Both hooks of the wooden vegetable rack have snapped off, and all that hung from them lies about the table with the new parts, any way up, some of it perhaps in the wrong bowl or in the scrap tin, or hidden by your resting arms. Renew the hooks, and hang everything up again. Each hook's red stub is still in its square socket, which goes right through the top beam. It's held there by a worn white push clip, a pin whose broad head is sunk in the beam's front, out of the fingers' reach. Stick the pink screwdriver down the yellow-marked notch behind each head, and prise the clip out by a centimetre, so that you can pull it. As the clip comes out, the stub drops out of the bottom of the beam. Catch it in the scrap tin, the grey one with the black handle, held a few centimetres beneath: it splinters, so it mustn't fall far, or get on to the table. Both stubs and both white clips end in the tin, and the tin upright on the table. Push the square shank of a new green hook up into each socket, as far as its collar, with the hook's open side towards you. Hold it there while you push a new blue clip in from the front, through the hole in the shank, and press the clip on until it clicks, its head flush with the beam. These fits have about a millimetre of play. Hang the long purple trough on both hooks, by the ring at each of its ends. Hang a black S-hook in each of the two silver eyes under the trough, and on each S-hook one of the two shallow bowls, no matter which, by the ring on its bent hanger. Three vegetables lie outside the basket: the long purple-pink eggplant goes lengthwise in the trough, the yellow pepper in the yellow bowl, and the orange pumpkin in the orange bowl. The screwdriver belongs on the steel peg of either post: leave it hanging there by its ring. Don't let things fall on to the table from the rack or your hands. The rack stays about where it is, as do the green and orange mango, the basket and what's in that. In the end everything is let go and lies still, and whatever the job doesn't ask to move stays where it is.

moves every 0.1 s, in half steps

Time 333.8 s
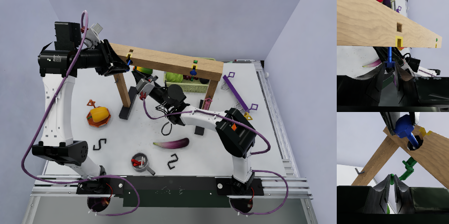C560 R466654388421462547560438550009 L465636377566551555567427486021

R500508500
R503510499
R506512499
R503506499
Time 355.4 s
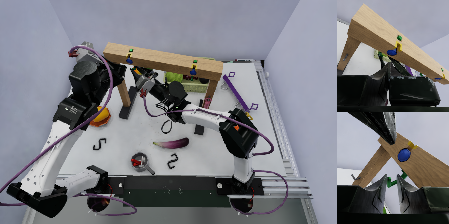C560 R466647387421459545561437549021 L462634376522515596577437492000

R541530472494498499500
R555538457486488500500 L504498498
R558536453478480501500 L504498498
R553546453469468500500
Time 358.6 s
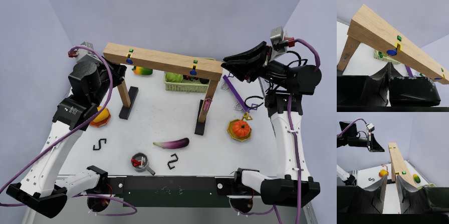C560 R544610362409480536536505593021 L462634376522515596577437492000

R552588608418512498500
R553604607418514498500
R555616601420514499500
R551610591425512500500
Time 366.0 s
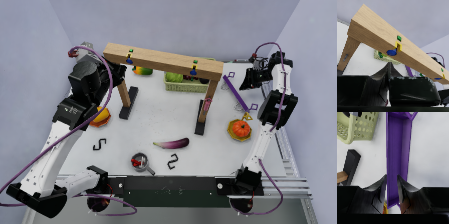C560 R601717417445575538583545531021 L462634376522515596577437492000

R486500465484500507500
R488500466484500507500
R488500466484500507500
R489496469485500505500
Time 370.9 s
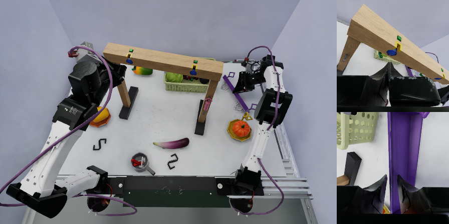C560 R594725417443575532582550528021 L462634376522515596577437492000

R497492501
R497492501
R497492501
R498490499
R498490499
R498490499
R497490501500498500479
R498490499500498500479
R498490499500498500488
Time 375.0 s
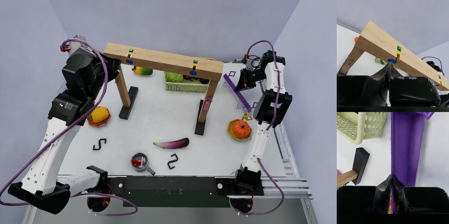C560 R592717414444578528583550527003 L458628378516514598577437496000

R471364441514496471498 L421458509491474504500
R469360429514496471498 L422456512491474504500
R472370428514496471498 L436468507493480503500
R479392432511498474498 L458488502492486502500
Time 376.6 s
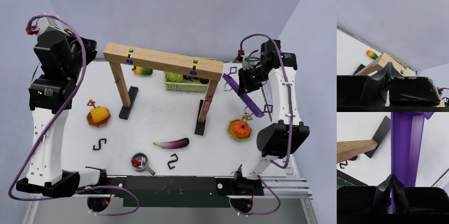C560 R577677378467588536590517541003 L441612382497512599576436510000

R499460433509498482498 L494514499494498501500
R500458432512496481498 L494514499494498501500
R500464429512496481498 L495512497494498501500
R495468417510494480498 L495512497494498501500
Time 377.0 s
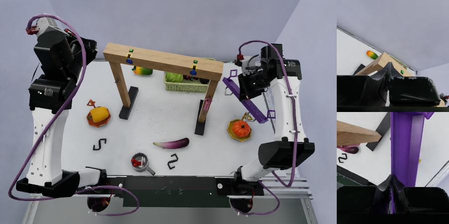C560 R575672368471588539589510545003 L441612382497512599576436510000

R499470433511496483498 L494512499494498501500
R500468432513496482498 L494512499
R501474430513496482498 L494512499
R499476419513494482498 L494512499
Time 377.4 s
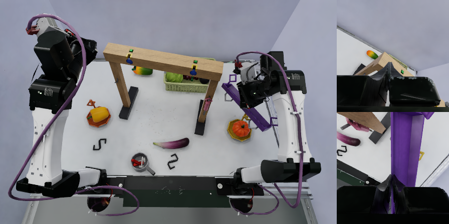C560 R572668356474587542587502549003 L441612382497512599576436510000

R502478437512496484498 L494512499
R504478437517496485498 L494512499
R502484433517494485498 L494512499
R497486425518490483498 L497510498
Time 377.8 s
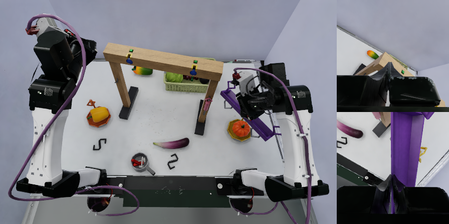C560 R569665345475585546583495555003 L440613382497513599576436511000

R485478427523482482498 L497510498
R477476436529478480498 L497508498
R459480472526476481498 L497508498
R447482505522478483498 L497508498
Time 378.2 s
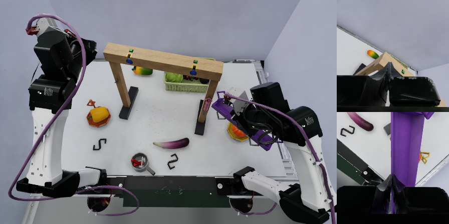C560 R561662331468581549568484571003 L440613382497513599576436511000

R449482532520488484498 L498508499
R440478550520492487498 L498508499
R430468560524494492498 L498508499
R421458562528492496498 L498508499
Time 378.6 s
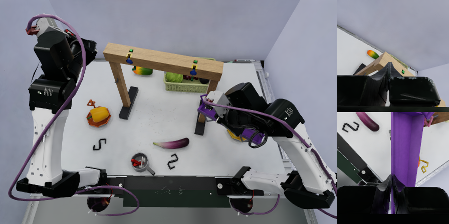C560 R550663333470584544556478580003 L440613382497513599576436511000

R439458556528496501498 L498508499
R438456553529496502498 L498508499
R434458553528496501498 L498508499
R416458556529492499498 L498506499
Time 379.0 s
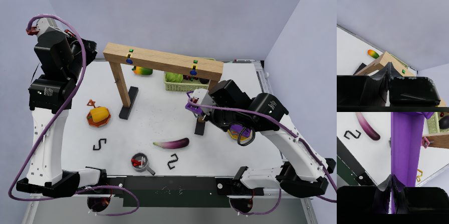C560 R540661337468583546548473583003 L440613382497514599576437511000

R432464552525496502498 L498504499
R432466556525496502498
R433462557528496501498
R417458561529492499498
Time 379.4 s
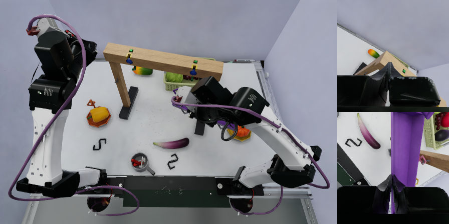C560 R529661341467582546542469585003 L440614382497515599577437512000

R431464554526492500498
R432470559527492498498
R434470560529492499498
R421464566531490500498
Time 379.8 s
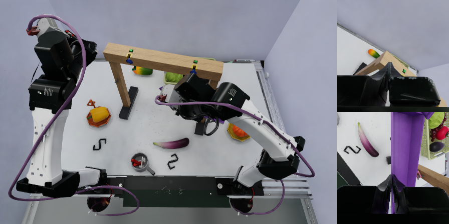C560 R518661346467582547535465587003 L440614382497515599577437512000

R432466559528494501498
R433472562528494501498
R434474565529492499498
R421472569531490500498
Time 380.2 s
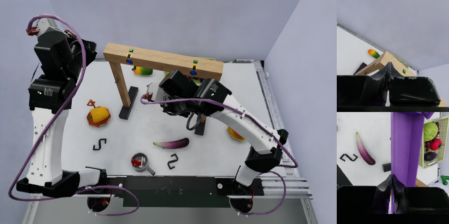C560 R508662352466581548529460587003 L440614382497515599576437512000

R434470560528492501498
R435476558528492501498
R443476554528492501498
R440472554528492504498
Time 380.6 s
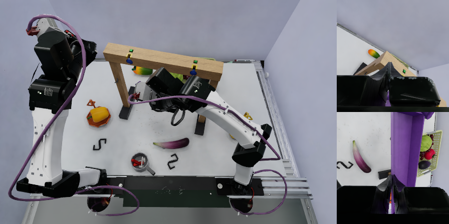C560 R499664357464579549522456587003 L440614382497515599577437512000

R443472554527494505498
R450472549526496504498
R468470548523500505498
R479466548522502507498
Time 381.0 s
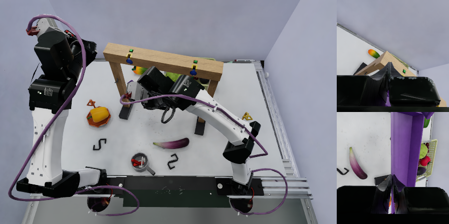C560 R492666360463578550517453587003 L440614382497515599577437512000

R489466547520504506498
R494466548519506507498
R494468548519506507498
R499472551517506506498
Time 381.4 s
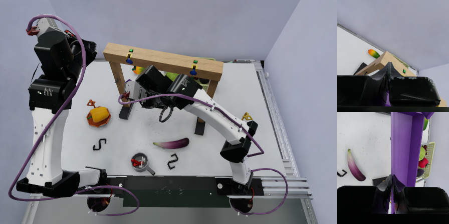C560 R490665362462578551516452586003 L440614382497515599577437512000

R499472554517506506498
R498472548516506508498
R495470542516506508498
R495468535516506508498
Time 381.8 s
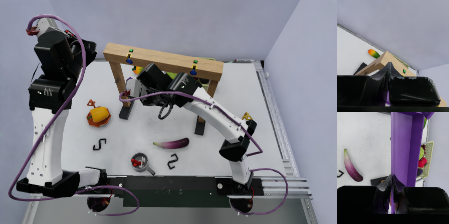C560 R491666364463577551517451586003 L440614382497515599577437512000

R494468532516506508498
R497470531515506507498
R497470531515506507498
R497470531515506507498
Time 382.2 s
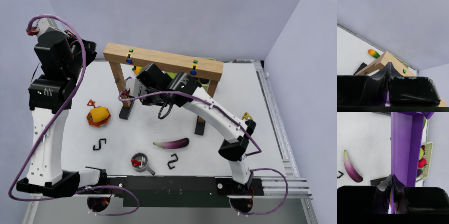C560 R490665365462577552517451585003 L440614382497515599577437512000

R498472529515506507498
R501472529515506507498
R501472529515506507498
R501472529515506507498
R501472529515506507498
R501472529515506507498
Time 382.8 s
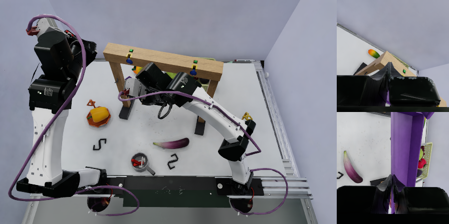C560 R490665365462576552517450585003 L440614382497515599577437512000

R502474527513506506498
R505478522511506505498
R505482515508504503498
R504484509506502501498
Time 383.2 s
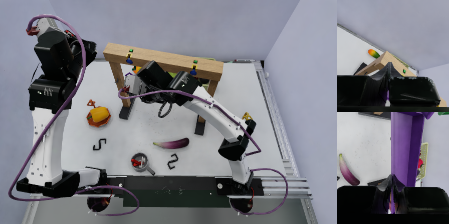C560 R490664368461574555519448583003 L440614382497515599577437512000

R504486505
R504486505
R504486505
R504488505
R504488505
R504486505
R504488505
R504488505
R504488505
R504488505
R504488505
R502488504
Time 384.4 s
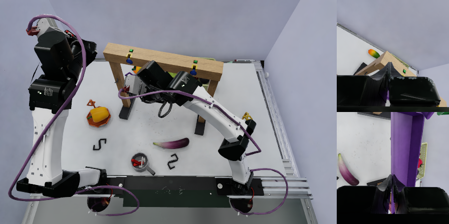C560 R490663368462574556519447583003 L440614382497515599577437512000

R502488504
R502490501
R502494501
R502496501
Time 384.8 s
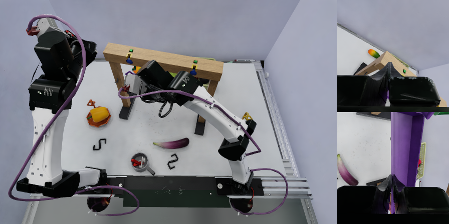C560 R490662368462573557520446582003 L440614382497515599577437512000

R502496501
R504498500499502497498
R507500500499502494498
R507500500497502493498
R510512499495502490498
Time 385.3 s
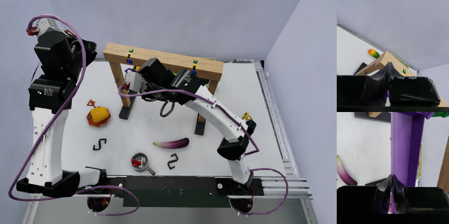C560 R490659369460571558521445581003 L440614382497515599577437512000

R507518500493502489498
R506518501493502489498
R507516500494502491498
R508518498494502491498
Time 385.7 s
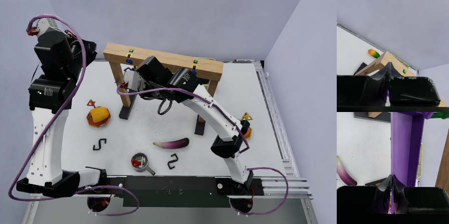C560 R489659369461572558521445581003 L440614382497515599577437512000

R510520495495502492498
R509518496495502492498
R509516496495502492498
R508506495
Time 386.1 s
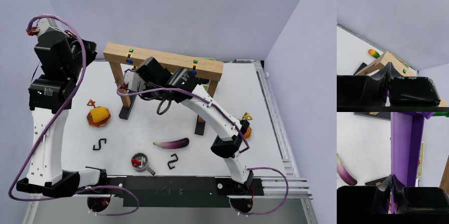C560 R490660369463573558520446581003 L440614382497515599577437512000

R508506495
R507512497496500495498
R505518496495500492498
R505518496495500492498
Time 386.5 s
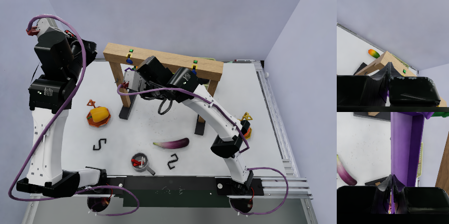C560 R490659369462572558521445581003 L440614382497515599577437512000

R505518496495500492498
R505518496495500492498
R505518496495500492498
R505518496495500492498
R504518498496500495498
R503514499
R501512498
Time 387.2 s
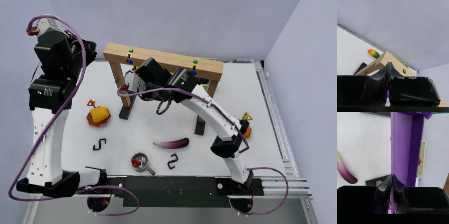C560 R490662369465574557519446582003 L440614382497515599577437512000

hold
R500496500
R500492500
R500492500
R500490500
R500490500
R500490500
R500490500
R500490500
R501490510501498503498
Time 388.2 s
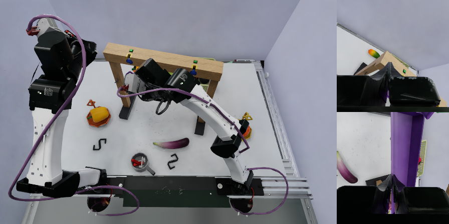C560 R491662369465575556518447583003 L440614382497515599577437512000

R501490517501494503498
R503490525500496504498
R505498527
R498496525500496504498
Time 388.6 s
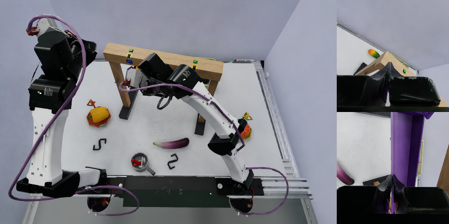C560 R491661374464573558520446582003 L440614382497515599577437512000

R493492522503494507498
R495496511500494504498
R496498507500494504498
R496490507502496508498
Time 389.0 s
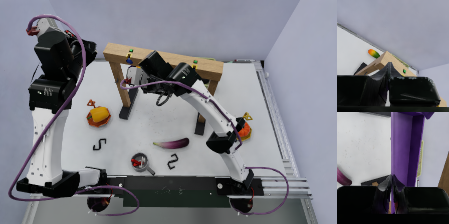C560 R492663376465574557519446582003 L440614382497515599577437512000

R495494508502496508498
R496486507504496509498
R497474501505494510498
R498470496507494511498
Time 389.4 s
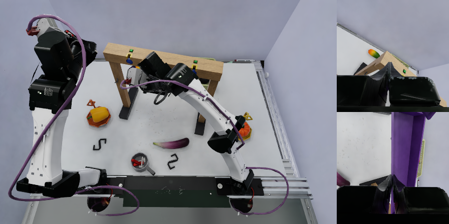C560 R492666379467575557519446582003 L440614382497515599577437512000

R502470497510496511498
R501472498510496511498
R500472500511496509498
R499474502511496509498
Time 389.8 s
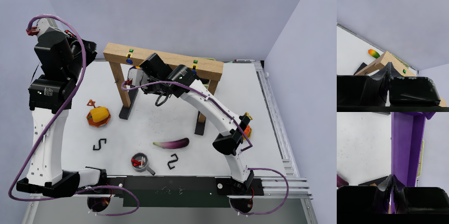C560 R492667379466574558519445581003 L440614382497515599577437512000

R498478503511498509498
R500482500509498508498
R504486498508498505498
R504486498507498504498
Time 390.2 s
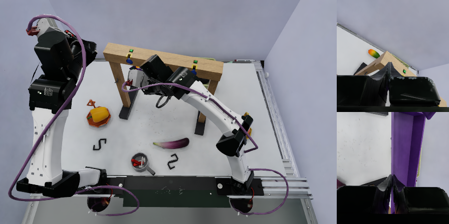C560 R492667380466572560519442580003 L440614382497515599577437512000

R503484495504498505498
R504484493504498505498
R504488493502498504498
R504494493499500502498
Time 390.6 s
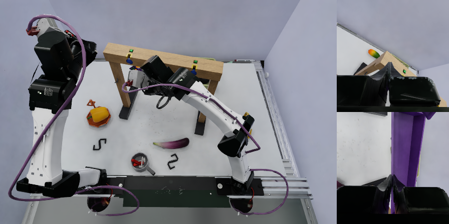C560 R492668380466572561519442579003 L440614382497515599577437512000

R505492492
R504492490
R504492490
R503492492
R503492492
R503492492
R503492492
R503492492
R503492492
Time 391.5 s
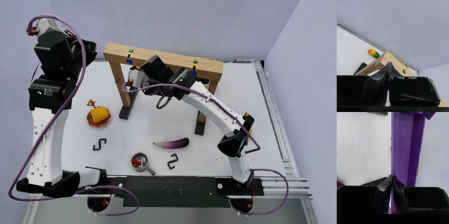C560 R492668380466572561519442579003 L440614382497515599577437512000

R503492492
R501492494
R501492494
R501492494
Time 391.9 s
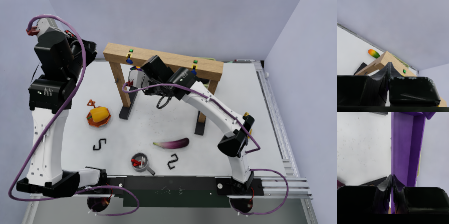C560 R493668380466572561519442579003 L440614382497515599577437512000

R501492494
R500492496
R500492496
R501492494
R500492496
R499492494
R499492494
R500492496
R499496497501500503514 L500500500500500500540
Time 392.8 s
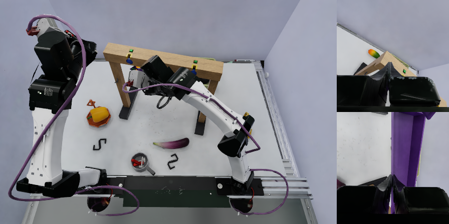C560 R493668380466572560519442579003 L440614382497515599577437512004

R500500500500500500512 L500500500500500500540
R509478482500500500510 L513514494495506508540
R519456462 L527528486488512516518
R519450458501498503500 L528532485486514519514
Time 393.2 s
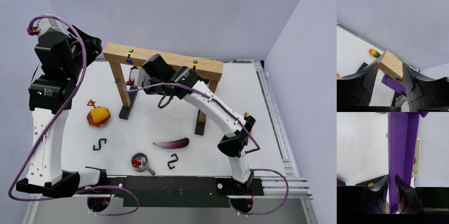C560 R494664379467572561519442579014 L441615381498516599579439511053

R533458455498502503500 L547546478480520525506
R544466452496504502500 L559554471476526530500
R570468449496510502500 L564554469475530532500
R587474448495512504500 L556552471478526531500
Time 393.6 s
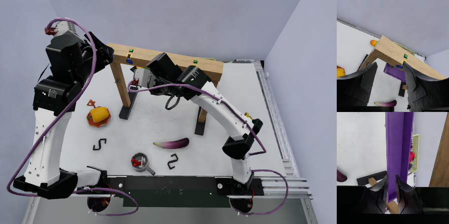C560 R501659374468572562520442579014 L450621378508525596586450506055

R596486452495514504500 L546548475479524529500
R598494460495516504500 L547542478480522528500
R596500471495518504500 L546542479481522526500
R592504477496520502500 L546540479483522527500
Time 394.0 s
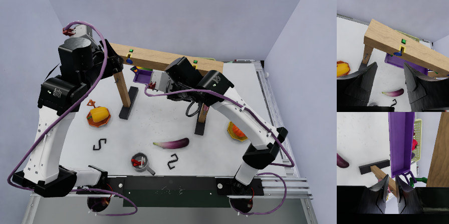C560 R516657367472573562525443578014 L457627374517534592592460498055

R567506483496516502500 L532532482486516522500
R567508483496514502500 L531530481487516520500
R575510481496516502500 L532530482487516520500
R591514479494518501500 L539532479486520522500
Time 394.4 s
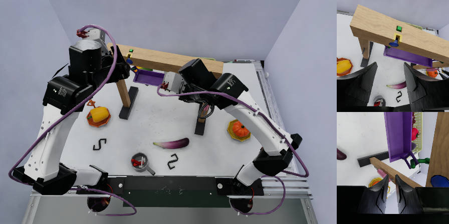C560 R527657365476573564530443577014 L463631372522541588594468492055

R573506482496514502500 L534526484490516520500
R572506479496514502500 L532528482489516521500
R573516477494512501500 L533530481488516523500
R586526476494514499500 L540534478487520525500
